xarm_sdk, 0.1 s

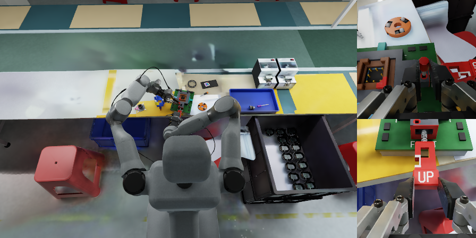R 505 15 42, 70 -16 -69, -23 -97 0, 29. L 595 10 89, -17 -77 -62, -97 23 -1, 11. Camera -160 26 1257, 47 -1 -88, -2 -100 0
right.set_servo_cartesian([504.5, 15.1, 42.2, 179.9, -46.1, -13.0])
right.set_gripper_position(249)
left.set_servo_cartesian([595.5, 10.4, 88.7, -179.4, -51.9, -103.6])
left.set_gripper_position(96)

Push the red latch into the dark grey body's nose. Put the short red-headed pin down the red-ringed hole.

right.set_servo_cartesian([508.5, 13.2, 42.2, 180.0, -46.0, -13.2])
right.set_gripper_position(138)
left.set_servo_cartesian([595.3, 10.4, 88.7, -179.3, -51.9, -103.7])
left.set_gripper_position(0)
